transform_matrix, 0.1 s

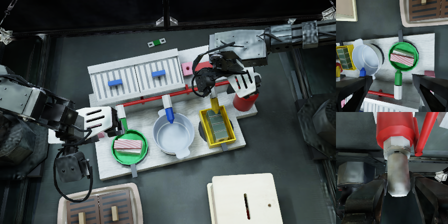R 97 -222 158, 9 -56 -82, 99 15 1, 28. L -51 154 202, 4 -36 -93, -4 93 -36, 62. Camera -283 18 805, 42 0 -91, -5 -100 -2
right matrix: -0.119 0.989 0.092 0.097 0.813 0.150 -0.563 -0.222 -0.570 0.008 -0.822 0.158; gripper: 0.028
left matrix: -0.998 -0.043 0.044 -0.051 -0.056 0.931 -0.361 0.154 -0.026 -0.362 -0.932 0.202; gripper: 0.062

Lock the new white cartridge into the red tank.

right matrix: -0.119 0.989 0.092 0.097 0.813 0.150 -0.563 -0.222 -0.570 0.008 -0.821 0.157; gripper: 0.049
left matrix: -0.998 -0.043 0.044 -0.051 -0.056 0.931 -0.362 0.154 -0.025 -0.364 -0.931 0.202
